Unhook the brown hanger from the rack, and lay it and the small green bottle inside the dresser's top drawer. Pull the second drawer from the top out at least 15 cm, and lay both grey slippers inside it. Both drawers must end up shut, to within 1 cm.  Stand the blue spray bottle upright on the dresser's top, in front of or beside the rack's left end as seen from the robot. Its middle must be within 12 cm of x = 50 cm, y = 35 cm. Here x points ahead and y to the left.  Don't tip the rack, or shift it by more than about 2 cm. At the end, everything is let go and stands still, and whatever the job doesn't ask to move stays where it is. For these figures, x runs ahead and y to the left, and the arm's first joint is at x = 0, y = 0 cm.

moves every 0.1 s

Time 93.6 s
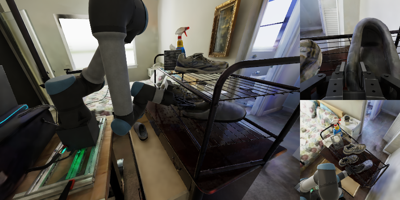C525 R550565365594534497497500400019

R500502501500500500481
R500503501500500501481
R488495503500500501481
R476487504
R479488503
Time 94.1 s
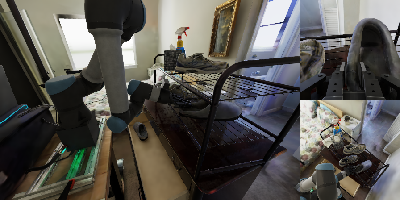C525 R545562366594535497496500400019

R491494501
hold
hold
R498497498500501501490
R493491494500504503490
R484482488499508507490
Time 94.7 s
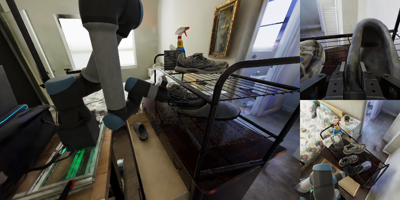C525 R543561366593536495495500400019

R471476484498512510490
R458473482497515513490
R444475482496517515490
R434478483495517517490
R426484485495517517490
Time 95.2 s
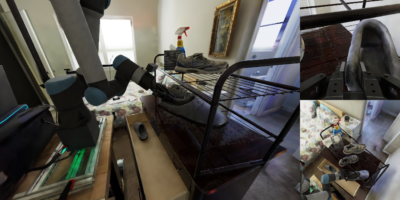C525 R523551357580554472473491404019

R425490487494515515490
R430495490494513513490
R443498493495509510490
R464499497497506507490
R484500499498502503490
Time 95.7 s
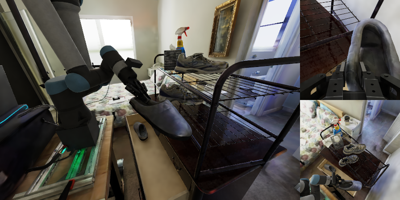C525 R494548353560565454458477412019

R496500500
hold
hold
hold
R500502499
R500507496500499503490
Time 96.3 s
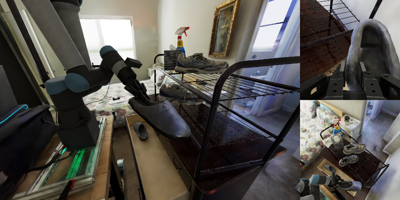C525 R494548352560565454459476412019

R501513492500498508490
R501520487500497512490
R501525483500496515490
R499531479501494518490
R497535476503493521490
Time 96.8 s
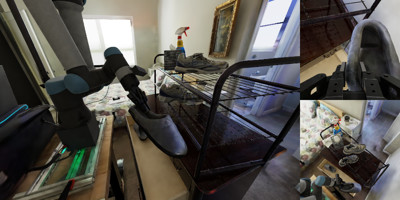C525 R493559346547578458471468410019

R494539474505491523490
R491541473507490523490
R487542474510489523490
R483542475513488523490
R479540477516487521490
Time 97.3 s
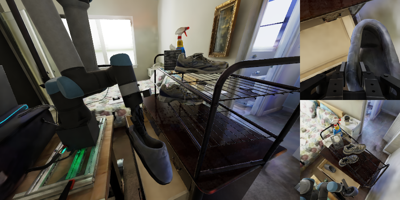C525 R488576335523594474495474404019

R476537479519486519490
R474534483522487516490
R473529486524487513490
R472524490526488508490
R473518493527489504490
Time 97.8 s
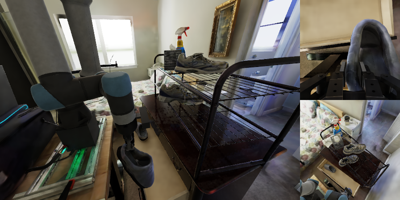C525 R475592328500599515520515403019

R474513495528490500490
R477507496528492497490
R480502497527494494490
R483497498525496491490
R486493497523497488490
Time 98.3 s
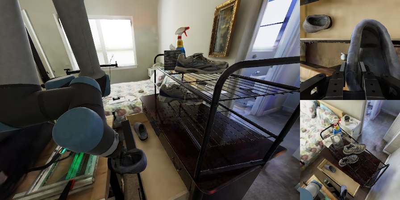C525 R465594327502584555533551421019

R488490496521499486490
R491488495519500486490
R492487495517502486490
R495487494514503487490
R496488493511503488490
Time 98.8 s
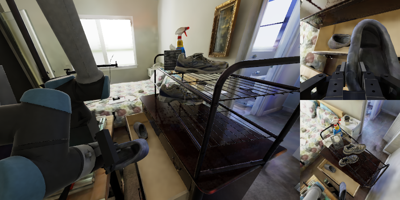C525 R461588326519563575545563436018

R497490493508503490490
R497492495506502493490
R499495497504502496490
R500498498
hold
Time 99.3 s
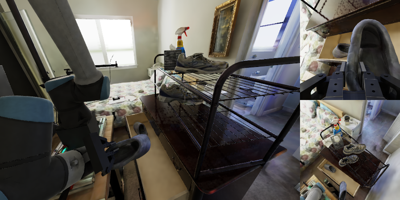C525 R460585324526555579549563440018

hold
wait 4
R502503499500498499490
R507510499499492496490
R516521500498484492490
R525533503498477488490
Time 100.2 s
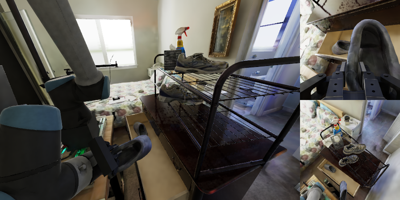C525 R462588324522555581556560444018

R532546507499471484490
R538558515500466481490
R541569524501462479490
R542578535503460479490
R538584545505460479490
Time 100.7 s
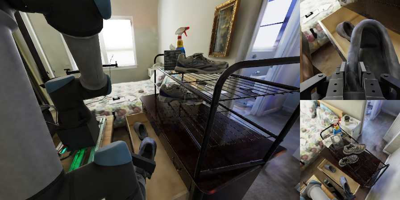C525 R479616331493552585591538485018

R532586553506461479490
R523584558508464480490
R514578558508468483490
R506567553508473487490
R501552542506479490490
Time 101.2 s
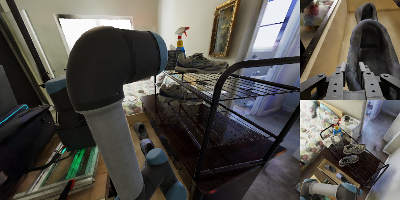C525 R490655358460549578590506542018

R499532526504487494490
R498514512502494497490
R499503503
hold
hold
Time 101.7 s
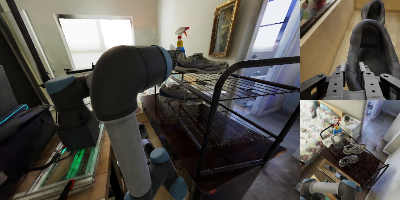C525 R489660362456548576587501549018

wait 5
R500506501
R500511501
R500515500
R500515500
R500510500500500500517
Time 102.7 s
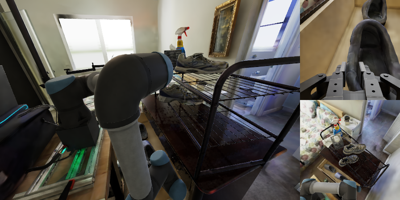C525 R489665363456548576587501550018

R501504499500500500517
R501500499500500500517
R501500499499500500510
R500479497
R499458495498501499500
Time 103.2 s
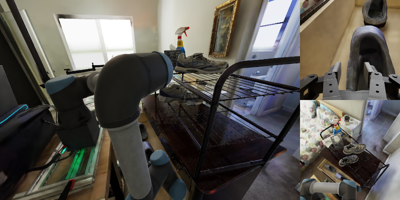C525 R489662362456548575587502550035

R496447482494503497500
R494452471490504495500
R491456461488505494500
R491456460488505494500
R490456459487506494500
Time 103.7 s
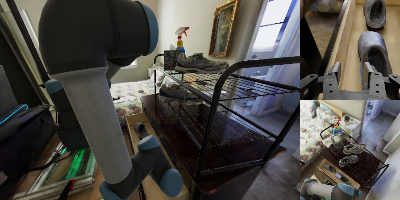C525 R485641349464562570590502544035

R491456459487506494500
R490456459487506494500
R490456459487505494500
R494471473491504496500
R498487487496502498500
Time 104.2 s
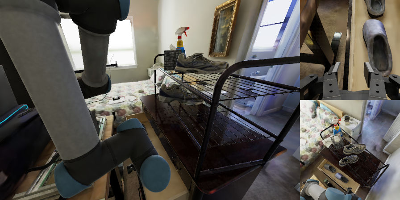C525 R481625334475576560593502537035

R500499498
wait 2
R498507489498501499500
R492526466495502497500
R481548440491503495500
R471562426489504495500
